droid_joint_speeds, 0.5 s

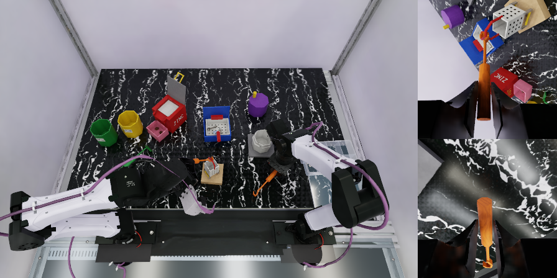R joints 20 83 48 -49 11 67, 215 -225 42, 15 -15 -98, -71 -71 0, 16. L joints -71 53 51 -41 -17 80, 166 77 211, 49 -56 -67, -36 57 -74, 16. Camera -176 11 952, 51 1 -86, 0 -100 -1

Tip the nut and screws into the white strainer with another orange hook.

[0.00, 0.01, 0.01, 0.00, 0.00, 0.00, 1.00, 0.01, 0.05, 0.03, -0.01, 0.01, 0.00, 1.00]
